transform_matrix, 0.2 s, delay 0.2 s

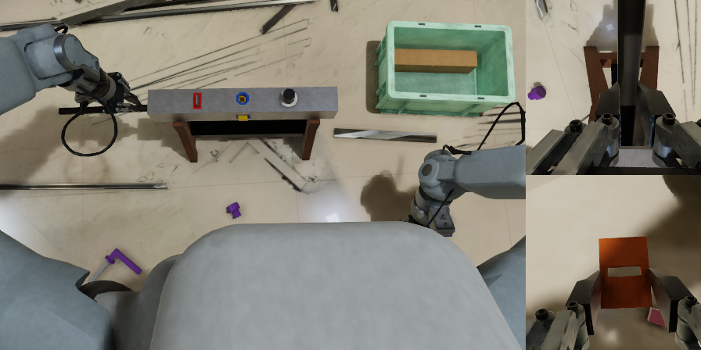R 76 -353 87, -51 2 -86, 5 100 -1, 41. L 423 318 250, 0 -26 -97, 100 1 0, 14. Camera 101 26 1196, 16 0 -99, -2 -100 0
right matrix: -0.858 0.049 -0.511 0.076 0.045 0.999 0.021 -0.353 0.512 -0.005 -0.859 0.087; gripper: 0.041
left matrix: -0.007 1.000 0.002 0.423 0.966 0.008 -0.257 0.318 -0.257 0.000 -0.966 0.250; gripper: 0.014

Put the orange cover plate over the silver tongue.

right matrix: -0.826 0.287 -0.485 0.136 0.248 0.958 0.145 -0.275 0.506 0.000 -0.863 0.145; gripper: 0.000
left matrix: -0.008 1.000 0.004 0.424 0.967 0.009 -0.256 0.318 -0.256 0.002 -0.967 0.274; gripper: 0.000
